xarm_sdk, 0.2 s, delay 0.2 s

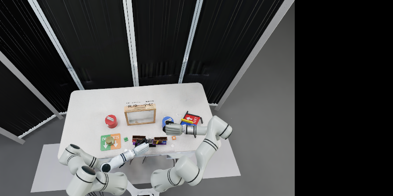R 350 -203 164, 54 13 -83, -21 98 1, 21, tips -15 98 108, -32 118 133, -29 87 77, -41 86 60, -60 81 54. L 282 -15 96, 72 6 -70, -3 -99 -12, 7, tips 14 97 104, 40 106 133, 36 84 80, 49 85 63, 64 81 53. Camera -121 -46 1233, 55 -2 -83, -6 -100 -1
right.set_servo_cartesian([350.0, -202.8, 164.3, 179.2, 34.0, -168.3])
right.set_gripper_position(175)
right.move_thumb(-15.4, 97.7, 107.9)
right.move_index(-32.1, 117.6, 133.1)
right.move_middle(-28.6, 86.8, 77.4)
right.move_ring(-40.9, 85.9, 60.0)
right.move_little(-59.9, 80.7, 54.5)
left.set_servo_cartesian([281.9, -15.4, 96.3, -170.5, -45.1, -8.6])
left.set_gripper_position(57)
left.move_thumb(13.6, 97.4, 103.5)
left.move_index(39.8, 106.1, 133.3)
left.move_middle(35.5, 84.2, 80.4)
left.move_ring(48.5, 85.3, 63.3)
left.move_little(64.3, 81.2, 53.4)

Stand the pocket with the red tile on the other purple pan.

right.set_servo_cartesian([349.8, -202.7, 164.3, 179.2, 33.9, -168.4])
right.set_gripper_position(213)
right.move_thumb(-15.1, 98.1, 107.0)
right.move_index(-32.1, 117.5, 133.1)
left.set_servo_cartesian([281.9, -23.1, 89.1, -170.7, -45.1, -8.6])
left.set_gripper_position(0)
left.move_thumb(13.6, 97.4, 103.6)
left.move_index(39.7, 105.9, 133.2)
left.move_little(64.2, 81.2, 53.3)
